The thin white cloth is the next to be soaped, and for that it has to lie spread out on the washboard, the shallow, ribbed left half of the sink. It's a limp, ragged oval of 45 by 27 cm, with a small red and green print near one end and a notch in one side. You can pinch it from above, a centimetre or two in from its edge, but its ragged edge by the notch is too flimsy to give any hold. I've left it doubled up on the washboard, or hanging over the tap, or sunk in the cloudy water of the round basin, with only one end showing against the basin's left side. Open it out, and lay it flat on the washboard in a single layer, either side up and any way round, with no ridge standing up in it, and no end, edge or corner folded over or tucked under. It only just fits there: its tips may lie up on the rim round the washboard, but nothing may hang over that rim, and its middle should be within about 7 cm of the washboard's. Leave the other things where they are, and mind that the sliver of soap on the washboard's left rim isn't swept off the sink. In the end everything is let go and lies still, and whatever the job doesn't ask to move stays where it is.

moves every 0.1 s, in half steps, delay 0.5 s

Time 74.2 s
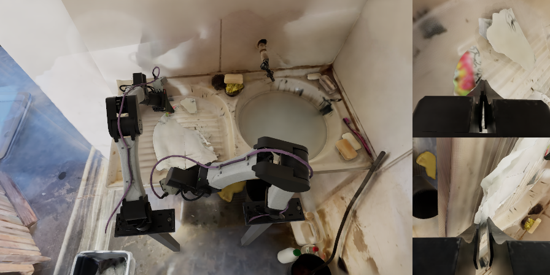C560 R485717343472578556470438572009 L456734426566566536575446462000

R523526492493502486492 L488508499498498506500
R520516495495502490492 L488508499498498506500
R516510495497500492492 L490508501498498506500
R514506497498500494492 L490508501498498506500
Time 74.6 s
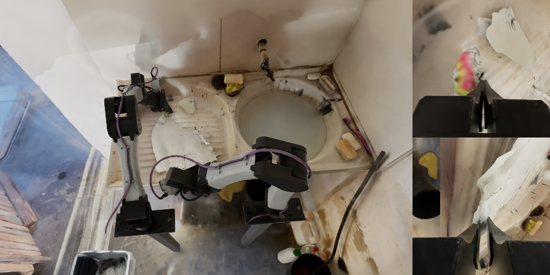C560 R485718343472579554469439573009 L454734425566566536575446463000

R512506497 L490508501500496506500
R512506499 L490508503500496506500
R510504497 L490508503500496506500
R510504497 L490508503500496506500
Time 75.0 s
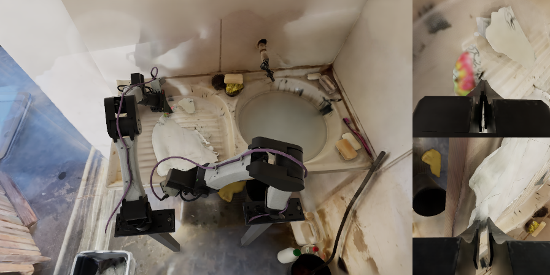C560 R486720342475581553468441574009 L454734425566566536575446462000

R508504499 L490508503500496506500
R508502499 L488508503500496506500
R508502499 L490508503500496506500
R506502498 L488508505500496506500
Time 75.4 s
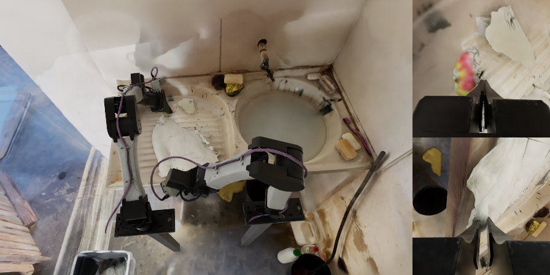C560 R486720342476582553467442575009 L454734425566567535575446463000

R506502500 L488508505500496506500
R504502500 L488508505502496506500
R504502500 L488508505502496506500
R504502500 L488508505502496506500
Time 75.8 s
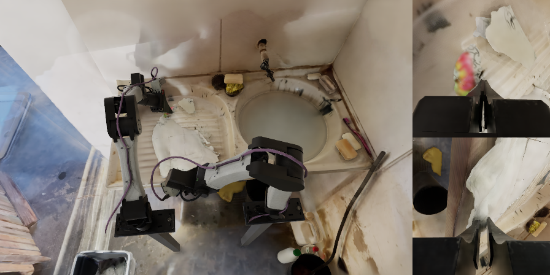C560 R487721342476582552467442575009 L454735425566567535575445463000

L490508505500496506500
L490508505500496506500
L488508505502496506500
L488508505502496506500
R502502500500500500534 L488508505502496506500
R502500500500500500534 L488508505502496506500
R498498500502500502526 L490508505502496506500
R494502496 L490508505500498506500
R496502498 L490508503500498506500
R496502498 L490506505502498506500
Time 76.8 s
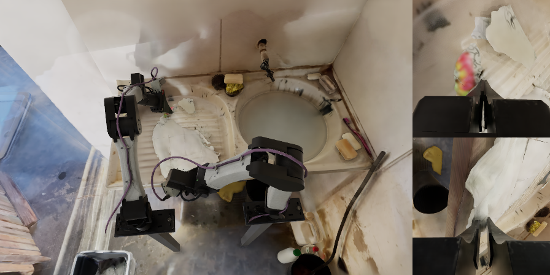C560 R487721342477582552466443575012 L454735424566567535575445463000

R496502498 L490508505502498506500
R496502498 L492508505502498506500
R496502498 L492508505500496506500
R499492488488500497500 L490508505500496506500
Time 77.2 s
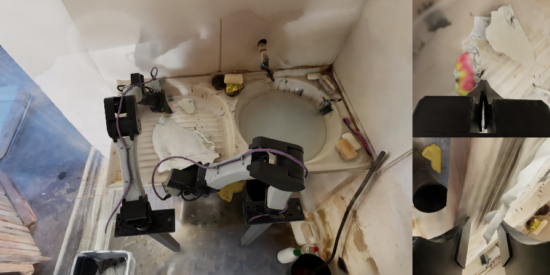C560 R488721342478582553467442575040 L454735424566567535575445463000

R504482478477500492500 L492508505500496506500
R506454473471500488500 L492508505500496506500
R506428473469500488500 L492508505500496506500
R503406488478512502500 L492506505502496506500
R497390508489526513500 L490506505502496506500
R495394538498538522500 L492508505500496506500
R492404559502544526500 L492508503500496506500
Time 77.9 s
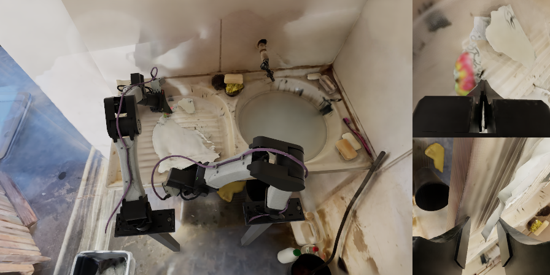C560 R489720341480585549465447577041 L454735424566567535575446463000

R490426583506544528500 L492506505500496506500
R487442595506542530500 L492508505500496506500
R480452588508532529500 L492508505500496506500
R475456592510530529500 L492508505500498506500
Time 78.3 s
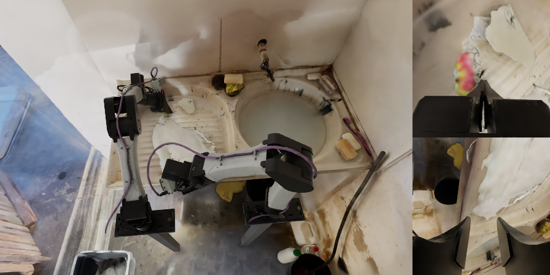C560 R489711337484591537469460586041 L454735424566567535575446463000

R465460599512530531500 L492506505500498506500
R457460601514528533500 L492506505502496506500
R456460610514530533500 L492508505502496506500
R456460614515530535500 L492508505502496506500
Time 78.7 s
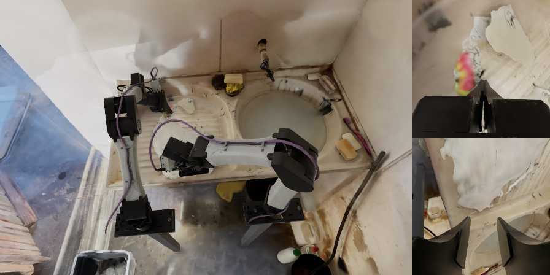C560 R492705347485591538493461592041 L454735424566567535575446463000

R456458610516528533500 L492508503
R458458615516530533500 L492508503
R458458617516530533500 L492508503
R460458613518528533500 L492508503
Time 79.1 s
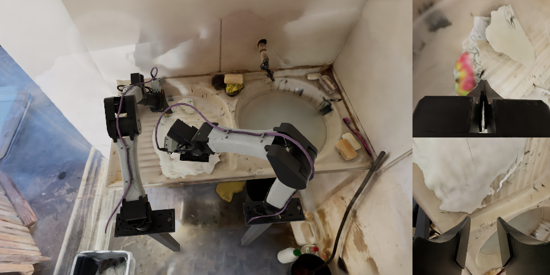C560 R493704358485591539511463592041 L454735425566567535575446463000

R460462617518530533500 L492508503
R459466619516532533500 L492508503
R458466613518530531500 L492508503
R456472615516532533500 L492508503
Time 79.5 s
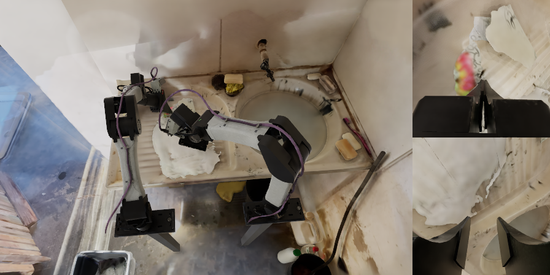C560 R492704372482590541530466589041 L454735425566567535575446463000

R452478614517534535500 L492508503
R452476608516530533500 L492508503
R452482610516532533500 L492508503
R450482614514534533500 L492508503
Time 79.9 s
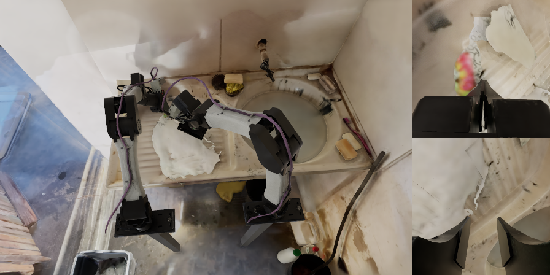C560 R491705382481588543545469584041 L454735425566567535575446463000

R452480610516530531500 L492508503
R454484614516532533500 L492508503
R456486615516534533500 L492508503
R456482610516530531500 L492508503
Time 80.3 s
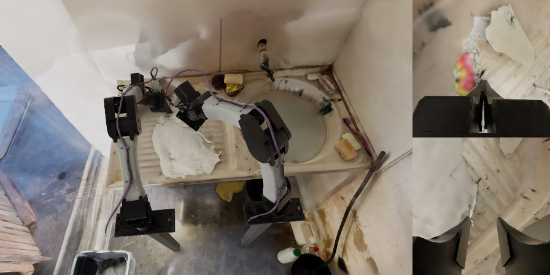C560 R488708393479587545560476576041 L454735425566567535575446463000

R456488612516532531500 L492508503
R456492612516532529500 L492508503
R459488603518528527500 L492508503
R459498601518524523508 L492508503
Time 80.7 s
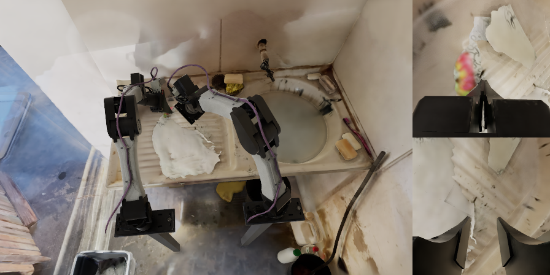C560 R484712403477586546573484566041 L454735425566567535575446463000

R463500595517518519508 L492508503
R461500597519516519505 L492508503
R474492578519512515500 L492508503
R477488572519510513506 L492508503
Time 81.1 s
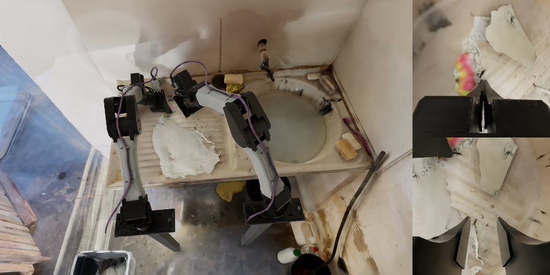C560 R479716413475584548583493555041 L454735425566567535575446463000

R477482574521510513506 L492508503
R474480578521508513500 L492508503
R479484572519508511500 L492508503
R483484565519508509500 L492508503
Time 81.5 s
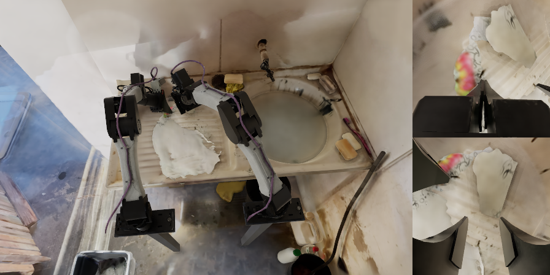C560 R475722421474583549587498548049 L454735425566567535575446463000

R486484561519508509500 L492508503
R486484559519508507500 L492508503
R486482559519508507500 L492508503
R488482559519508507500 L492508503
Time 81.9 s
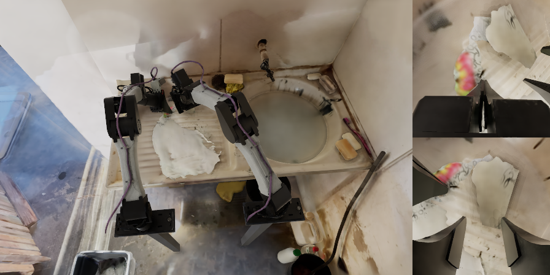C560 R473725425473582550589501546054 L454735425566567535575446463000

R494480553517506507500 L492508503
R496476550516506505500 L492508503
R496474548516506505500 L492508503
R495472546518506505500 L492508503
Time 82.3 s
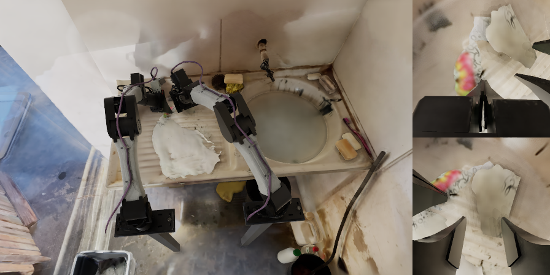C560 R471727427473582551589502545054 L454735425566567535575446463000

R497476542516504503500 L492508503
R497476542516504503500 L492508503
R497478540516504503500 L492508503
R498482532514504503500 L492508503
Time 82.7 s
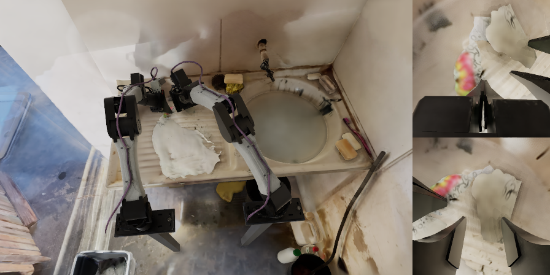C560 R471728428472581551590503544054 L454735425566567535575446463000

R502488522510502501500 L492508503
R501494514506502500500 L492508503
R501496508 L492508503
R500498504 L492508503
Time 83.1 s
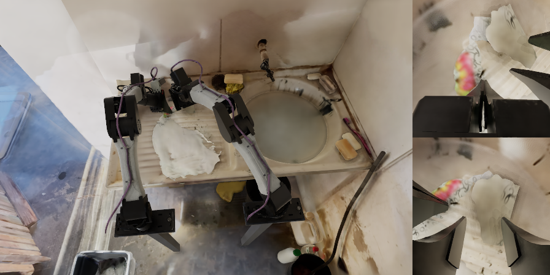C560 R470727430471580553590503543054 L454735425566567535575446463000

L492508503
L492508503
L494508502
R496520504502502496500 L492508503
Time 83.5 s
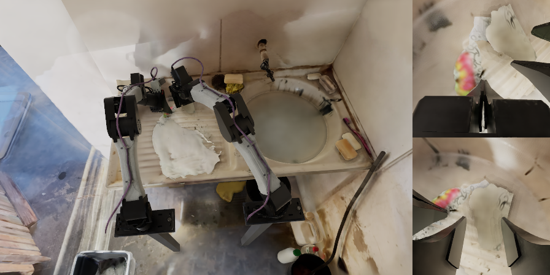C560 R470725434471577557591503542054 L454735425566567535575446463000

R495534508503506492500 L492508503
R493536509503506492500 L494508502
R496536504501506492500 L492508503
R496528502503508492500 L492508503
R496526500501508492500 L494508502
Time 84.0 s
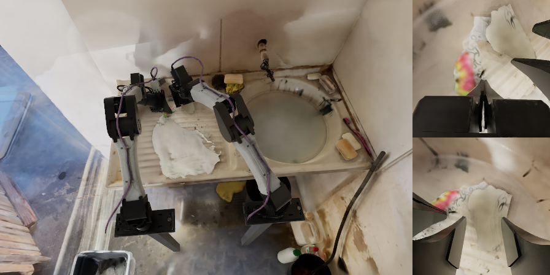C560 R470725434472577558591502542054 L454735425566567535575446463000

R500526496500506494500 L494508502
R501528492498504494500 L492508503
R505528490496504496500 L492508503
R503528490498504496500 L494508502
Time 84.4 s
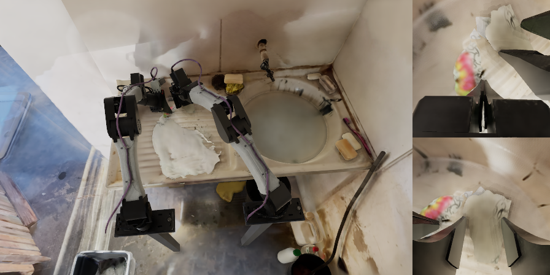C560 R470729437476576560592499539055 L454735425566567535575446463000

R505532490496504496500 L492508503
R505538490496504496500 L494508502
R505538488494502496500 L494508502
R505536486494502496500 L494508502
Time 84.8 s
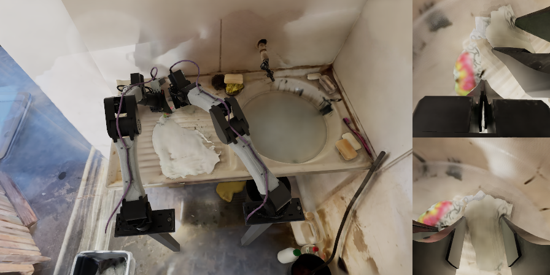C560 R469731438478575562592496538055 L454735425566567535575446463000

R505532484494502494500 L492508503
R505530482494502494460 L492508501
R507530481494502494460 L494508502
R515532483491504493460 L494508500
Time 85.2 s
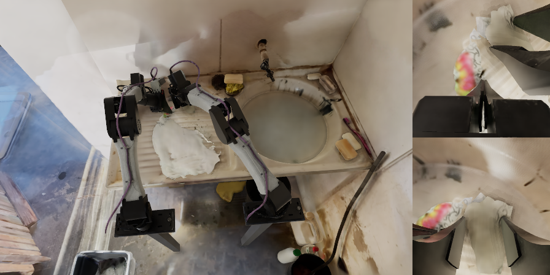C560 R469732439478575563593496538055 L454735425566567535575446463000

R531542482485504491482 L494508500
R533542482485504489487 L494508500
R533542482487502489488 L494508500
R531540484487502489488 L494508498
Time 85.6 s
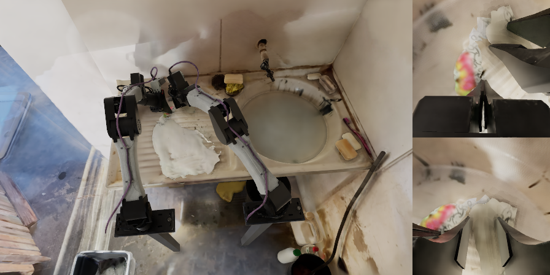C560 R466732439476573564592497538029 L453735425565567535575446463000

R529538484487502489490 L494508498
R529538484487502489490 L494508498
R529536484489502491490 L494508498
R529536484489502489490 L494508498
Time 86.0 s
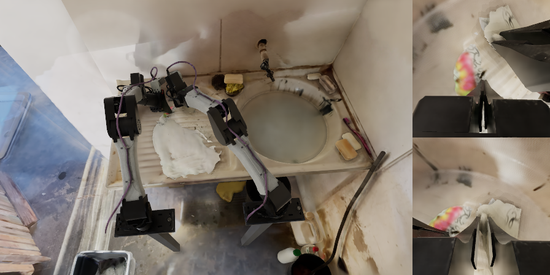C560 R464731439475572565593498538013 L453735425565567536575446462000

R529536484489502489490 L494508498
R529536484489500489490 L494508498
R529534484489500489490 L494508498
R529536484489500489490 L494508498
R529536484489502489490 L494508498
R529534484489502489490 L494508498
R529536484489500489490 L494508498
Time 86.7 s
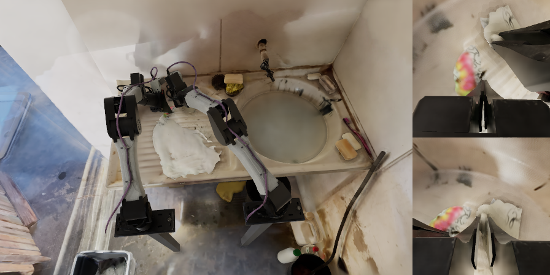C560 R464731439475572565593498537012 L453735425565567536575446462000

R529536484489500489490 L494508498
R529534484489500489490 L494508498
R500500500500500500490 L494508498
L494508498
L494508498
L494508498
R506482500498500504490 L494508498
R512462501497500510490 L494508498
R522448502495500516490 L494508498
R530432504495500518490 L494508498
R545422509495500518490 L494508496
R555412514499502518490 L494508498
R564408519501502518490 L492510497498498506500
R568406525503502518490 L492510499496496506500
R576412531507502516490 L484510499498494506500
R583414534509502515490 L474510502499492508500
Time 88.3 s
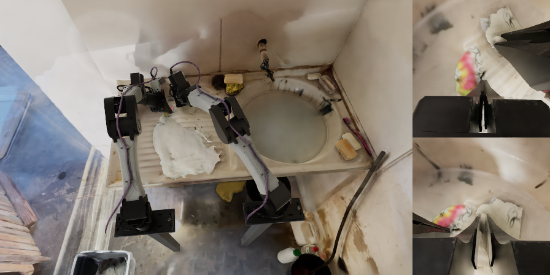C560 R466731438469572562592506538012 L454734425566566536575446462000

R589424538511504509490 L468510502499492508500
R597432543512504505490 L460512505499490510500
R602444545514506497490 L454512505499488512500
R604454545515508491490 L448514506499486512500
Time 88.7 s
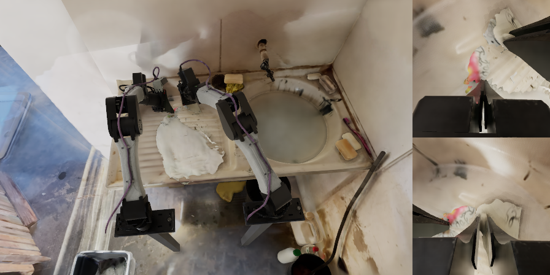C560 R471728437461572557591519537012 L457734425567565534573445460000

R606466544515510485490 L446514508499486514500
R599472541515510481490 L446514508499486514500
R597486537514510479490 L446514506497486514500
R595496533512510477490 L446516506497486514500
